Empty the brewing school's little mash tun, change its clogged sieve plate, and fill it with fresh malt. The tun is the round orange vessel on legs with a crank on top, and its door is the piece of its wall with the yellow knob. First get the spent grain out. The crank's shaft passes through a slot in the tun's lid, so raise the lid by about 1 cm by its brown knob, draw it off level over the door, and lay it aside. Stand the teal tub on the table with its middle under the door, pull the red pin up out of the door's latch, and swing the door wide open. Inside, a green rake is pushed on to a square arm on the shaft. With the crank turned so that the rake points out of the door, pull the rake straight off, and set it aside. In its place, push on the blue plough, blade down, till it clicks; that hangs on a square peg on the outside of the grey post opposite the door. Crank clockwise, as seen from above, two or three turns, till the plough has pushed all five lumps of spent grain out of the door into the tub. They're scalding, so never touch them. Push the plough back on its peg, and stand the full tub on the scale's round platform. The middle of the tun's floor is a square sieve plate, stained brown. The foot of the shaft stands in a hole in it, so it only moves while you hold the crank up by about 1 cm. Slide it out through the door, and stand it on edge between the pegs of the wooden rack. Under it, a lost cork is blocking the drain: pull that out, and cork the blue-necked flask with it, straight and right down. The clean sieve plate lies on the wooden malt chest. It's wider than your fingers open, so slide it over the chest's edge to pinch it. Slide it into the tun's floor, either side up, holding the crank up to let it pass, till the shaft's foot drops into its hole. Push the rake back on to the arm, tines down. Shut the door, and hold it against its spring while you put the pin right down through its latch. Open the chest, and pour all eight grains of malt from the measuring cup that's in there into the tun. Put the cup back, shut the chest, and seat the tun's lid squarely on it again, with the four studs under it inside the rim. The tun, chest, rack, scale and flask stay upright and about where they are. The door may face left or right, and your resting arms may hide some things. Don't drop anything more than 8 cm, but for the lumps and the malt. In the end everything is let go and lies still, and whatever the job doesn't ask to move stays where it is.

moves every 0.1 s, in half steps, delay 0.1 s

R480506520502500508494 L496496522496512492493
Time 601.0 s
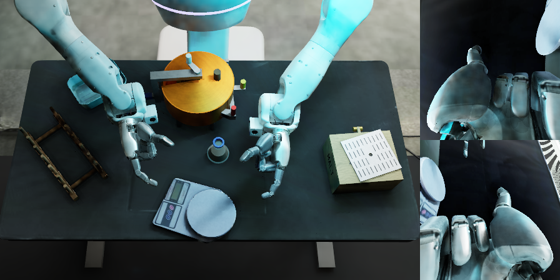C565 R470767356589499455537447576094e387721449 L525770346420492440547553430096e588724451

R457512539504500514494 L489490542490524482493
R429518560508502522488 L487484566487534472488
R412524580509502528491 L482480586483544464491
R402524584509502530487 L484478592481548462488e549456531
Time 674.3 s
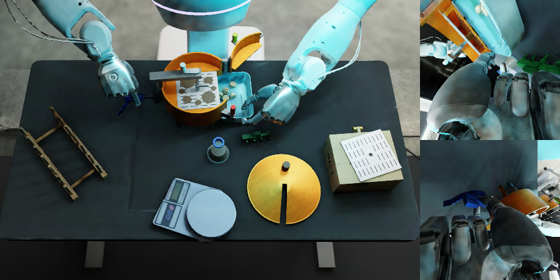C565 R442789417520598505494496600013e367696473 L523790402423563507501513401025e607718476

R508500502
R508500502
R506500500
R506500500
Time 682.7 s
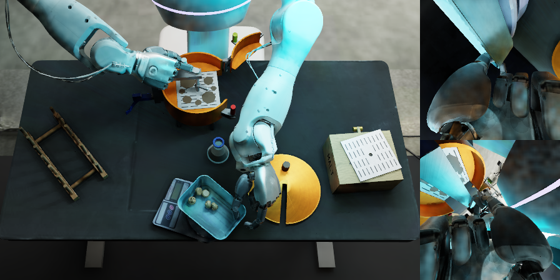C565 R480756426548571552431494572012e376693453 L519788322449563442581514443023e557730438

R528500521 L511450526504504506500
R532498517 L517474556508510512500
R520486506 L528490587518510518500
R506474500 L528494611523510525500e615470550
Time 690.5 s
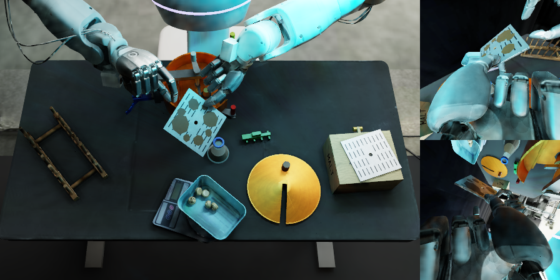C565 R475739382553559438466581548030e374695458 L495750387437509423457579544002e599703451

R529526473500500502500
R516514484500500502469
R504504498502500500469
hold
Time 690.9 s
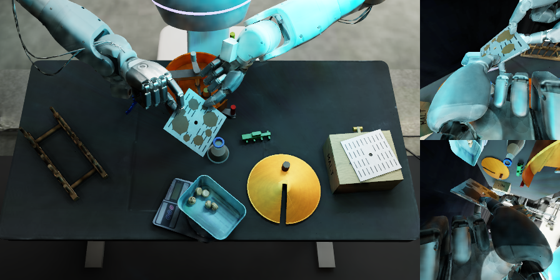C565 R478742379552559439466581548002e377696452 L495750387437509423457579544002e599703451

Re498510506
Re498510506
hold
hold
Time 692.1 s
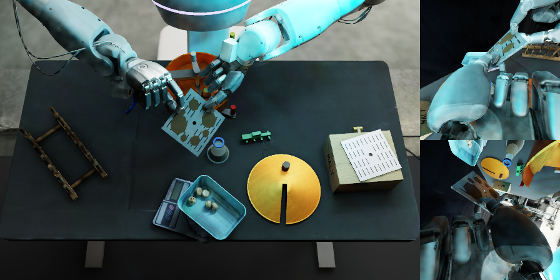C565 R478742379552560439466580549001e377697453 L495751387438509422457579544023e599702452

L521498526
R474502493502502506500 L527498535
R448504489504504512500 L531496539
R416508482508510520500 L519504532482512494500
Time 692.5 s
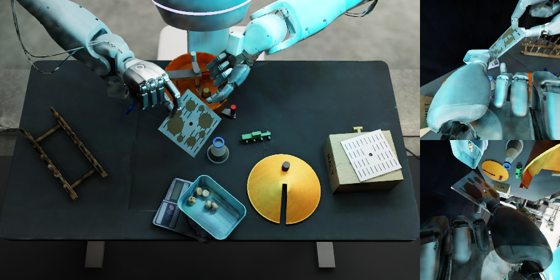C565 R473743378549563439463578550001e375696457 L500750394437509423457579544025e603701457

R394510476511512524500 L507512524466524487500
R385508474511512524500 L501518528456532481500
R381508473513512526500 L499520530448538477500
R381510473515512526500 L499520532448538477500
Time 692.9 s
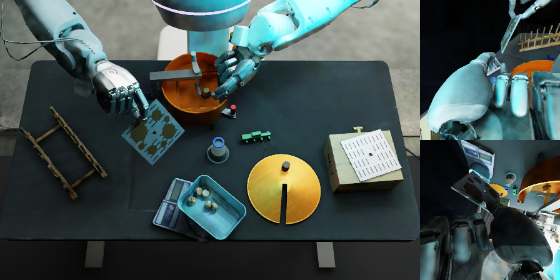C565 R448745372529576442453564561001e369694467 L501753399420496440478595521025e606701462

R383508473513512526500 L497518530446538477500
R383508473513512526500 L497518530449538475500
R383510473515510526500 L499520528449538473500
R387512474517510524500 L499520528449538473505
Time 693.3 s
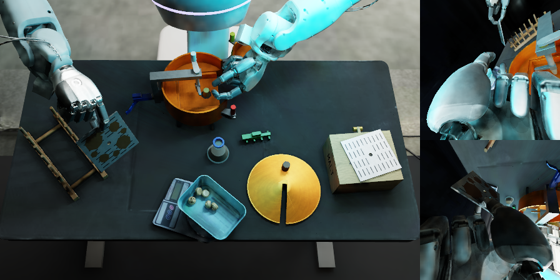C565 R421748367507586450447546572001e368692472 L501757405405494469499599483025e607699463

R389512474517510524500 L497518528449538473505
R412514480514508520500 L497518528449538471500
R436516485510506514500 L497520528449538471500
R468524493506502508500 L497522528451538469500
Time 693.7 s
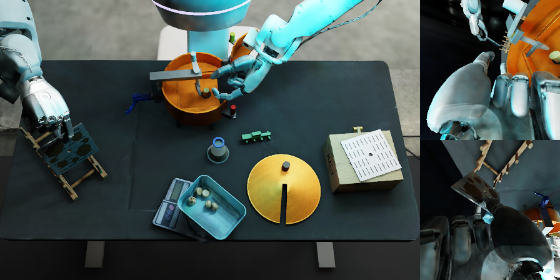C565 R401751362491591460447530579001e368691471 L500761411401510498509582444029e607697462

R494530500 L497522528449536467500
R500518498 L497528526449534467500
L497532526451532465500
L496540522449532463500
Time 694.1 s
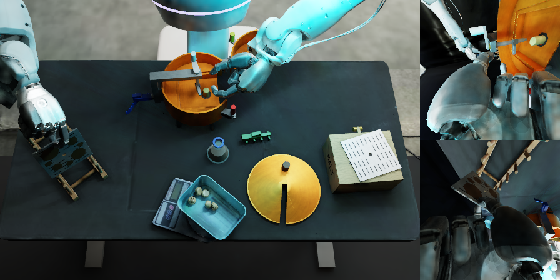C565 R400755362490591461446528580001e368691470 L500767416409540514509551414029e604695458

L494544522449532465500
L496552520449528465500
L496558516451524465500
L496548512465518475500
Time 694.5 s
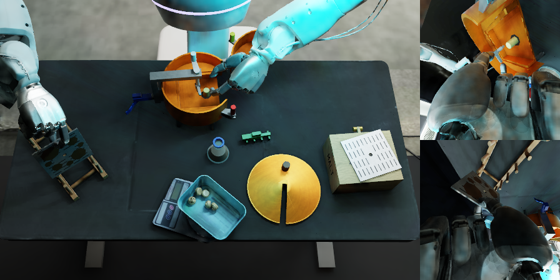C565 R400755362490591461446528579001e369691469 L499778420428568510497512401029e599694450

L496536508476512483500e482522484
L498520504488506492500e500520500
L500506502
hold
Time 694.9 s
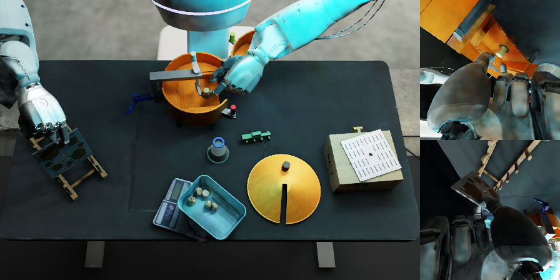C565 R400755362490591461446528579001e368692470 L499782421433574506492501400029e595696446

hold
R502502502496494498500
R502502502490488494500
R500504502490488494500
R500506502492488496500
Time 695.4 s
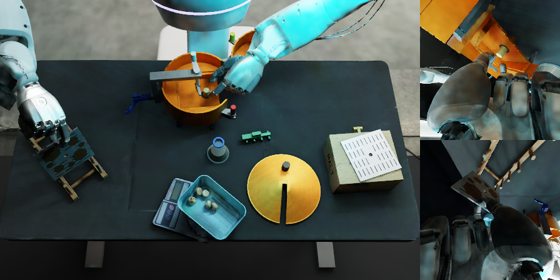C565 R401755362496589455442535574001e368692470 L498782421433574506492501400029e595696446

R502530498496492498500
R504552496
R506554496
R506552496
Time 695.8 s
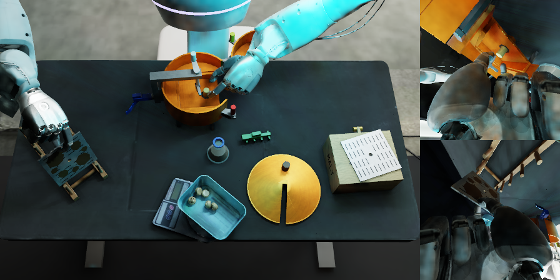C565 R402764361498588453440537571001e370694467 L498783421433574506492501400029e595696446

R504544496
R504536498
R502532498
R500528500
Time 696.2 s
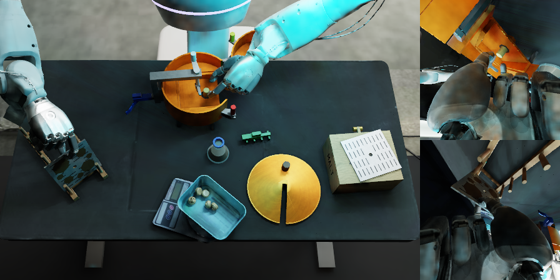C565 R402772360498588453440537571001e371695463 L498783421433574506492501400029e595696446

R500514500
hold
hold
hold
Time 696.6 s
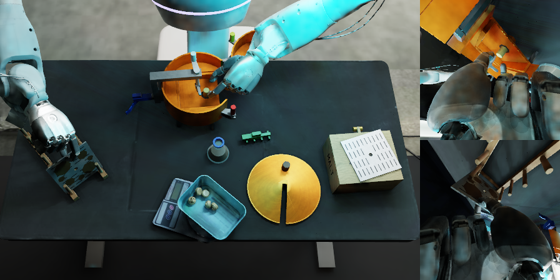C565 R402774360498588453440537571001e372696462 L498783421433574506492501400029e594697445

R502502502 L492512500
R502504502 L482526498502500498500
R500504500500500500524 L478528498
R498502500500500502524 L480526500e496540504
R500470506502500502514 L490514500500500500469e512536518
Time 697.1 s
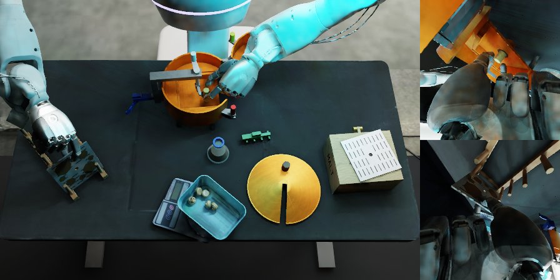C565 R403774360498588453440537571020e371695463 L494788421434575507492502400029e591701443

R500438512 L500504500500500500469
R498432508 L500500498500500500487
R496438502 L500500498500500500487
R498466500 L502500498500500500487e510510512
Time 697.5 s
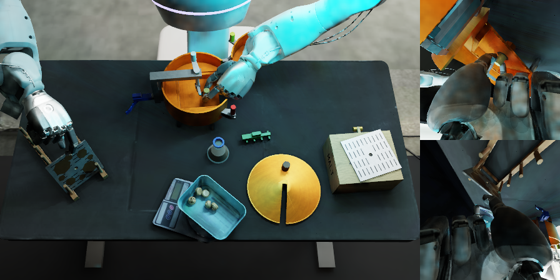C565 R403761362498589454440536571022e369693467 L494789421434575507492502400015e593704445

R498494502 Le510510512
R498502502
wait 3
L500488498
L500476500
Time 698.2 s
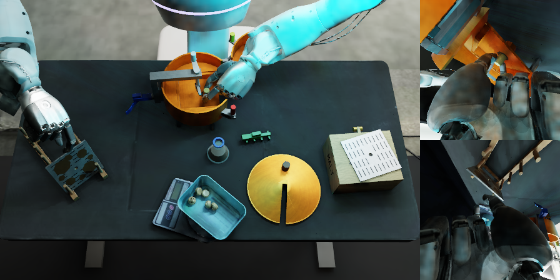C565 R402760362498589454440536571022e369693468 L494788421434575508491502400015e594704446

L502474498
L500474498
L526480501e533492535
L552488507e547490555
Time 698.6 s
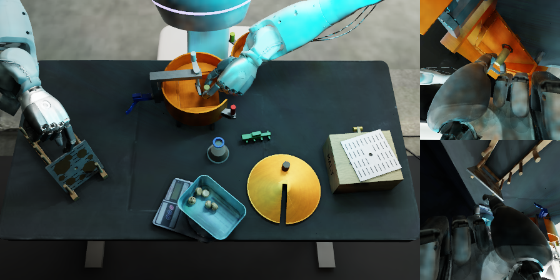C565 R402760362498589454440536572022e369693468 L496782421434575507492502400015e597701450

L558492507
L556490505
L524468493
L494446478
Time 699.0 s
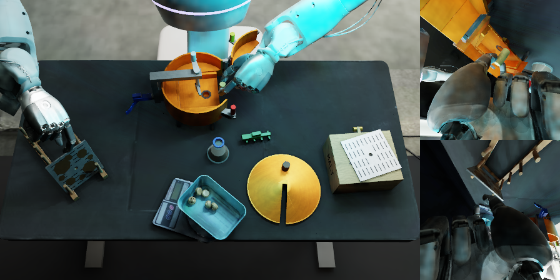C565 R402760362498589454440536572022e369693468 L506779421434575507492503400015e605697458

L483428448
L482416424498498500490
L488438402498496500490
L495466384500496500490
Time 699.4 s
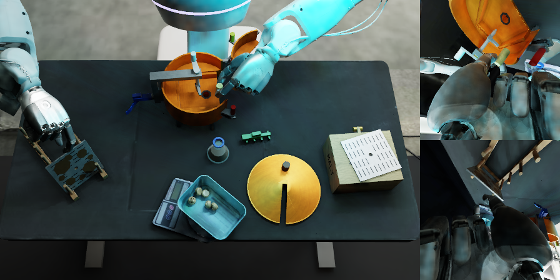C565 R402760362498589454440536572022e369693468 L503764405434575505494502400015e603692456

L497508384500496500490
L500544390
L498552422500500500490
L497546446
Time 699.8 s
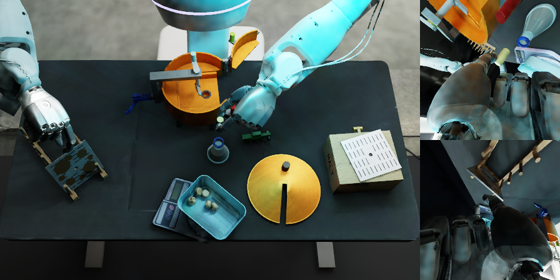C565 R402760362498589454440536572022e369693468 L503770381434575503497502400015e596695447

L499540472
L498534498
L498518504
L500504502
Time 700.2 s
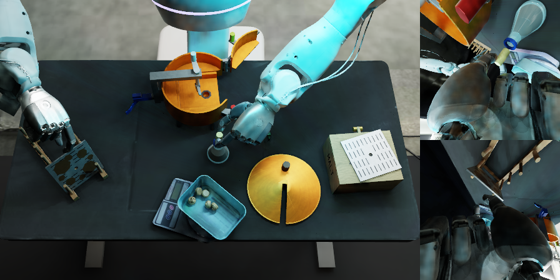C565 R402760362498589454440536572022e369693468 L503776378433575503497502400015e592698443

hold
hold
L500504502502498496490
L498506502502498494490
L496506504502502494490
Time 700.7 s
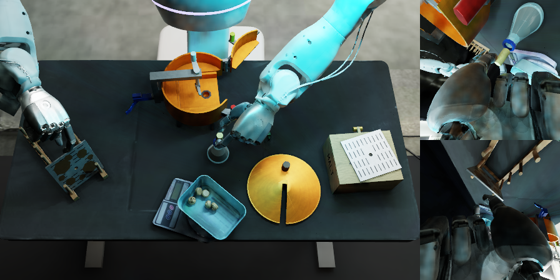C565 R402760362498589454440536572022e369693468 L503777378435576503498502400015e591698443

L498506502
L500506500
L500508502
L500508502
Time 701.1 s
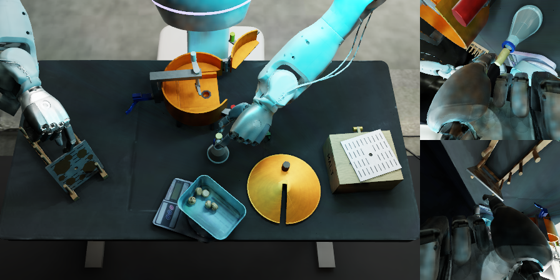C565 R402760362498589454440536572022e369693468 L503778378436577504498503400015e590698442

L500508502
L500508502
L500506502
L500506502
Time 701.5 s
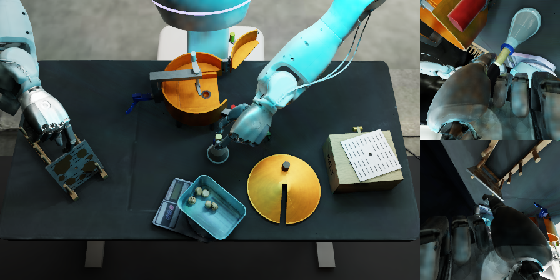C565 R402760362498589454440536572022e369693468 L503779378436577504497503400015e590699442

L500508500
L500508500
L500508502
L500508502
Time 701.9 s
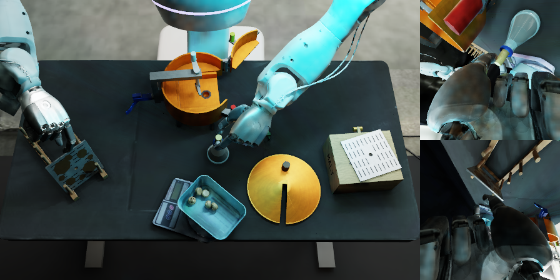C565 R402760362498589454440536572022e369693468 L503781378436577504497503400015e590700441

L500506502
L500506502
L500508500
L500508500
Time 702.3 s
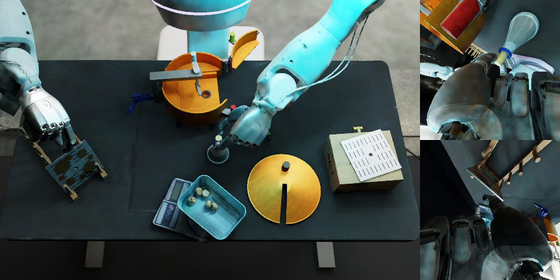C565 R402760362498589454440536572022e369693468 L503782378436577504497503400015e589701441

L500508502
L500508502
L500506502
hold
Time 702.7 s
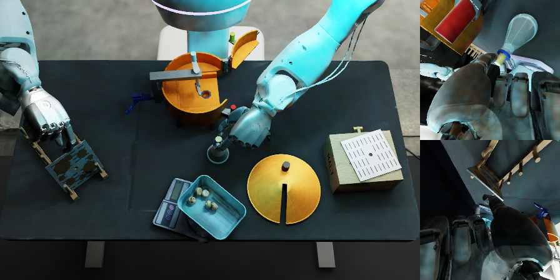C565 R402760362498589454440536572022e369693468 L503783378436577504497503400015e589701441

hold
L500500500
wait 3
L500502500500500500521
L500500500500500500521
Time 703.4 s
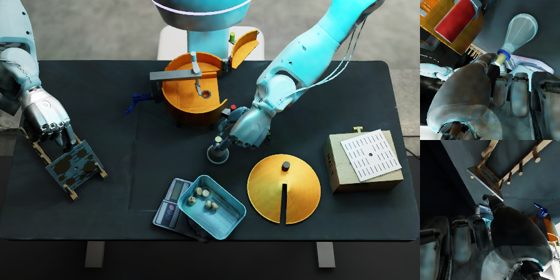C565 R402760362498589454440536572022e369693468 L502783378436577504497503400016e589701441

L500500502500500500514
hold
hold
hold
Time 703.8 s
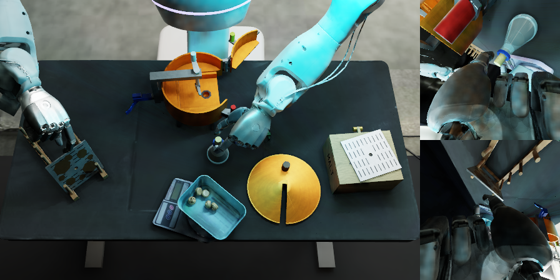C565 R402760362498589454440536572022e369693468 L502783378436577504497503400031e590700442

hold
L510468498
L520436498
L550452487498488500500
L574480480498476502500
L603494472500466502495
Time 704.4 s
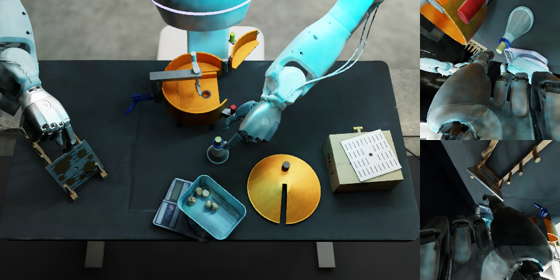C565 R402760362498589454440536572022e369693468 L513774376436577498506502400031e596696447

L625498467500458502495
L631502465500456502495
L631506467500456502500
L631506465500454500500
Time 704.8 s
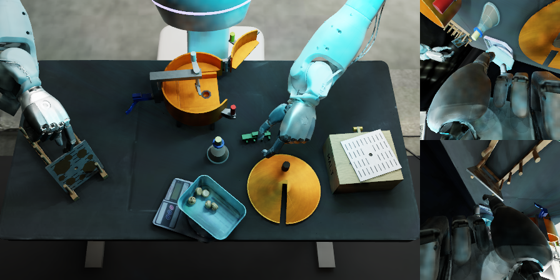C565 R402760362498589454440536572022e369693468 L541774368439576477538503407026e604696457

L631506465500454500500
L631504465498454502493
L631506467498454500493
L631506467500456500495
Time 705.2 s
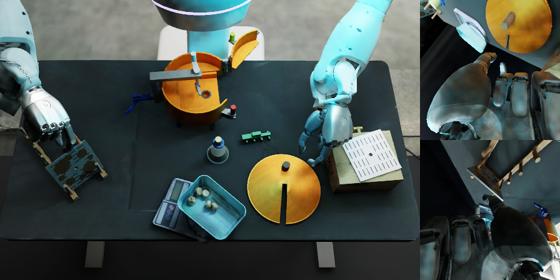C565 R402760362498589454440536572022e369693468 L570776360450575456568502426018e607696462

L631504467500456502500
L629506469500454500500
L629508469500456500500
L623512469500458500500
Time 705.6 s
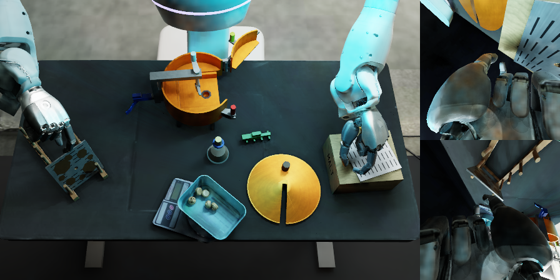C565 R402760362498589454440536572022e369693468 L600777353468575442589503454015e606699461

L617516471500458500500
L584516478498468500500
L556516485500480498500
L526510493500490500500
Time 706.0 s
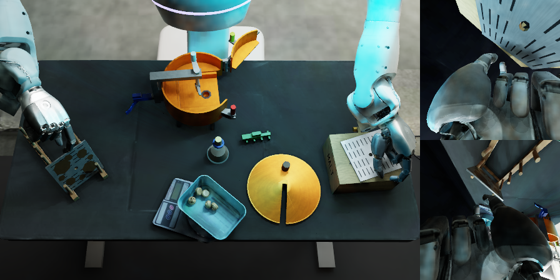C565 R402760362498589454440536572022e369693468 L620780349484575436597502477015e603702457

L502502498
hold
hold
L500510498500500498486
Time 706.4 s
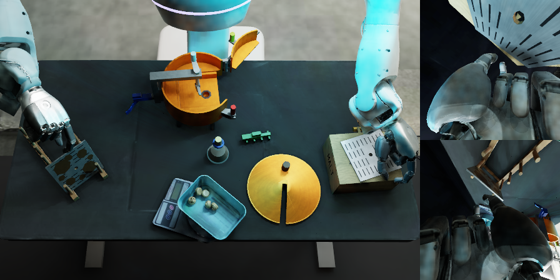C565 R402760362498589454440536572022e369693468 L621781348484575435598502478015e602704456

L500522498500502498486
L498518502
L498512504
L494506520
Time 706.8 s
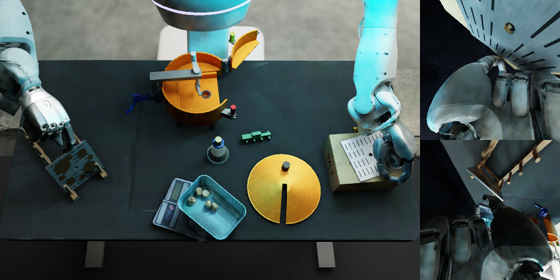C565 R402760362498589454440536572022e369693468 L621784348484574435597501477000e602705456

L487504538
L487504548
L487504550
L487504546
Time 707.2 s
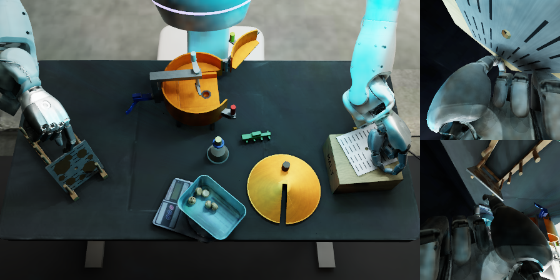C565 R402760362498589454440536572022e369693468 L617783357484574435597501477000e605703461

L487504544
L493504526
L502504508
L502504504
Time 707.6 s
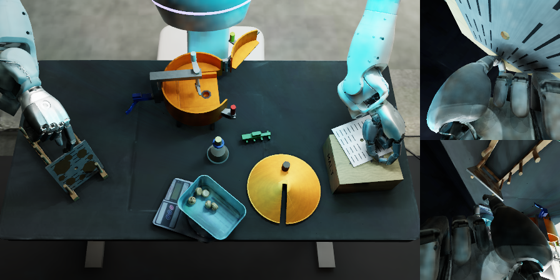C565 R402760362498589454440536572022e369693468 L615783362484574435597501477000e608701465

L500504504
L500504504
L500504502
L500504502
L500504502
L502490502504498502500
L502474500
L494468514498488518514
L487474534495478536507
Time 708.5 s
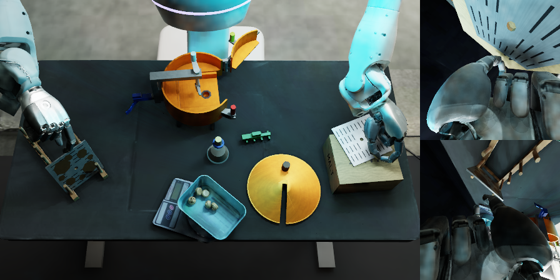C565 R402760362498589454440536572022e369693468 L615780364482574435598508482003e609698468

L483476550495470548505
L479474560495464558500
L479476562495464560505
L479480564495462558505
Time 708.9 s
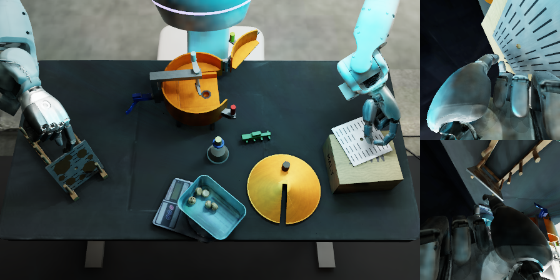C565 R402760362498589454440536572022e369693468 L610776377470561427587549505009e613695481

L477482564495460558508
L475484561497460556506
L475490559497456554508
L475494557499454554506
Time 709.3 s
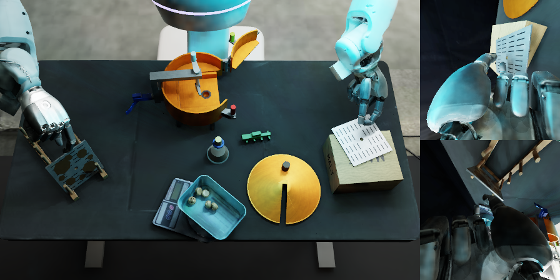C565 R402760362498589454440536572022e369693468 L603773391472545415552581527019e615692492

L477510550499454552507
L479526540497454550505
L483544526495456548500
L490554512495456548500
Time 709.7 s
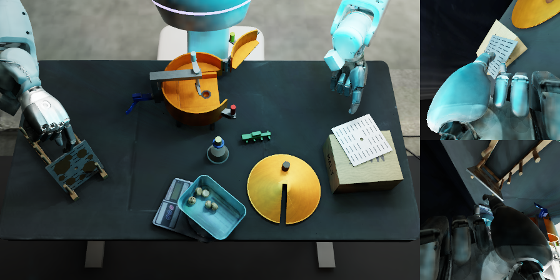C565 R402760362498589454440536572022e369693468 L598779400488535407504594535024e615691495

L496546504495466534500
L498534498496476522500
L498518496498490510500
L500504498
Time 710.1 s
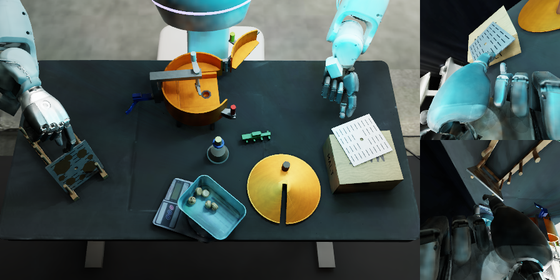C565 R402760362498589454440536572022e369693468 L596787400499531405480593531025e615693492

hold
hold
L510502484
L517504468
L515504464
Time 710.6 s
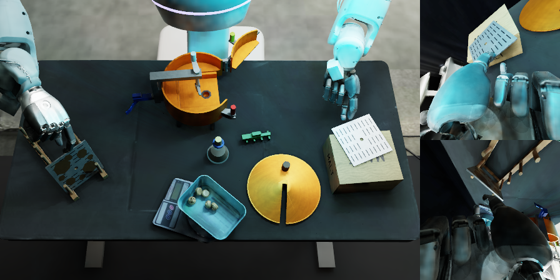C565 R402760362498589454440536572022e369693468 L598788397499531405480593531025e615694490

L513504466
L506502482500498500474
L500500496500498500474
hold
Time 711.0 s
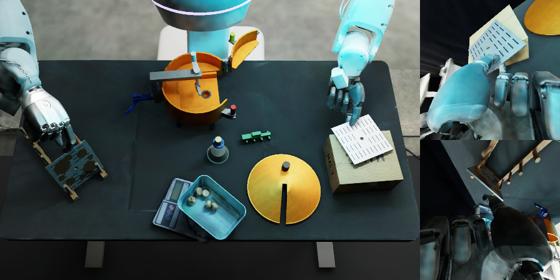C565 R402760362498589454440536572022e369693468 L600788393500530405480593530003e615695486

hold
hold
hold
R522496516506498494500 L500482502488500496499
